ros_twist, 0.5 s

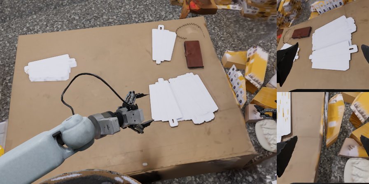R 408 -618 165, 71 7 -71, 7 -100 -2, 91. L 428 -137 263, 35 -80 -48, -86 -8 -50, 92. Camera 103 -36 1051, 45 -7 -89, -16 -99 0

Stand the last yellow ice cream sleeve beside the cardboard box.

finished: true
